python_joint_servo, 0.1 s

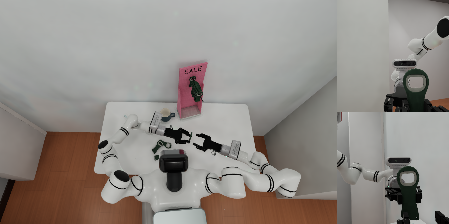R joints -5 59 -136 -94 7 -64 36, 245 -138 366, 41 91 0, 91 -41 0, 50. L joints -48 -96 -56 -61 -152 75 -77, 246 -91 393, -33 -94 0, -94 33 0, 29. Camera -107 21 1411, 46 0 -89, -3 -100 -1
right.servo_j([-0.091, 1.022, -2.371, -1.643, 0.126, -1.119, 0.622])
right.gripper.move(0.050)
left.servo_j([-0.839, -1.677, -0.977, -1.073, -2.645, 1.301, -1.342])
left.gripper.move(0.029)

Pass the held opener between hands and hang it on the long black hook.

right.servo_j([-0.056, 1.018, -2.390, -1.608, 0.093, -1.176, 0.638])
right.gripper.move(0.051)
left.gripper.move(0.000)
